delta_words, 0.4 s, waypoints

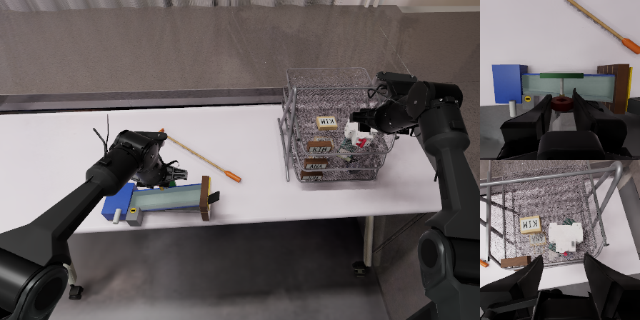R 336 511 466, 4 85 53, 100 0 -8, 59. L -200 625 368, -5 97 24, 100 6 -1, 29. Camera 773, 1 82 58, 100 -1 0

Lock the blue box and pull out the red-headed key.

R down 1 tipaway 0 open 1 L down 3 near 2 tipnear 1 close 29
